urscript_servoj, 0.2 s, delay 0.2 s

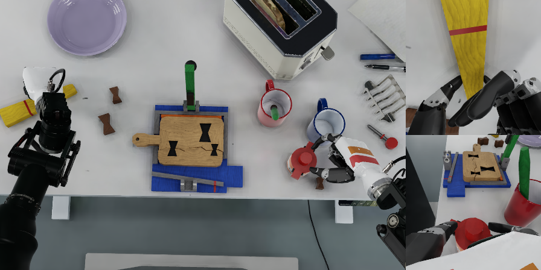R joints 37 -62 11 89 -57 -9 7, 382 -269 117, 10 84 -54, 99 -8 7, 38, tips -51 103 197, -57 160 213, -54 106 159, -75 108 152, -95 111 146. L joints -50 5 -37 -24 129 -15 25, 537 331 15, 7 -12 -99, 93 37 2, 27, tips 34 111 188, 39 172 196, 42 129 142, 58 138 132, 77 145 123. Camera 166 -37 1260, 22 1 -97, 3 -100 0
servoj([0.6480, -1.0741, 0.1895, 1.5544, -1.0021, -0.1641, 0.1291]) # right
rq_move(157) # right
set_thumb([-0.051, 0.103, 0.197]) # right
set_index([-0.057, 0.160, 0.213]) # right
set_middle([-0.054, 0.106, 0.159]) # right
set_ring([-0.075, 0.108, 0.152]) # right
set_little([-0.095, 0.111, 0.146]) # right
servoj([-0.8717, 0.0928, -0.6396, -0.4214, 2.2506, -0.2540, 0.4314]) # left
rq_move(187) # left
set_thumb([0.034, 0.111, 0.188]) # left
set_index([0.039, 0.172, 0.196]) # left
set_middle([0.042, 0.129, 0.142]) # left
set_ring([0.058, 0.138, 0.132]) # left
set_little([0.077, 0.145, 0.123]) # left

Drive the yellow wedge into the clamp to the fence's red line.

rq_move(144) # right
set_thumb([-0.051, 0.104, 0.196]) # right
servoj([-0.8702, 0.0958, -0.6366, -0.4283, 2.2529, -0.2542, 0.4277]) # left
rq_move(255) # left
